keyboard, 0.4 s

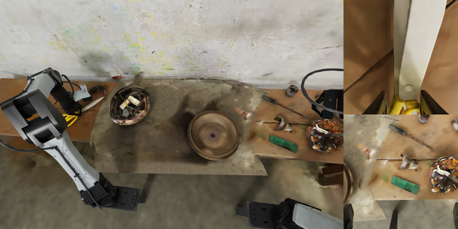R 402 416 224, 6 88 47, 99 -1 -11, 98. L -524 696 403, -7 100 -3, 67 3 -74, 33. Camera 732, -7 88 47, 100 8 0

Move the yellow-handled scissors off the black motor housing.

L> f1 s1 x33
